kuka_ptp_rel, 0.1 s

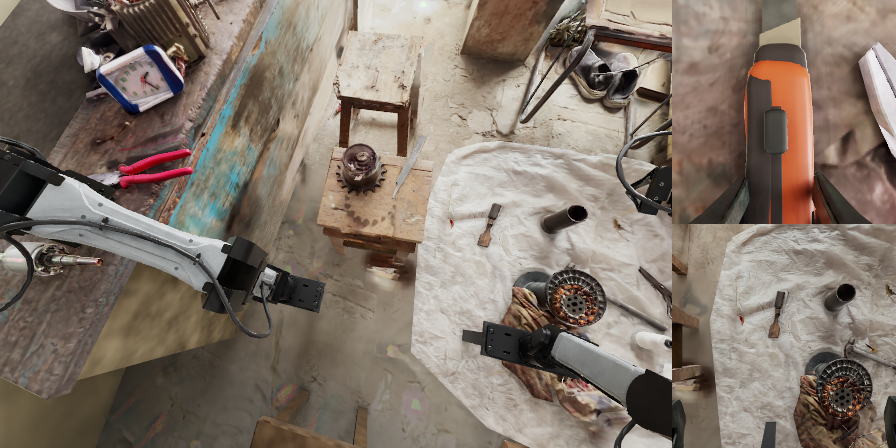R joints -12 77 99 -84 -5 -11, 276 -352 311, 49 -1 -87, 0 -100 2, 98. L joints 83 78 113 -92 1 0, 37 573 362, 9 54 -84, 99 -14 2, 31. Camera -16 73 786, 27 17 -95, 23 -97 -11

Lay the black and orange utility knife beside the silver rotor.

L: PTP_REL {A1 -0.08, A2 -0.10, A3 -0.25, A4 0.20, A5 -0.10, A6 -0.14}
L: GRIP(0.0)
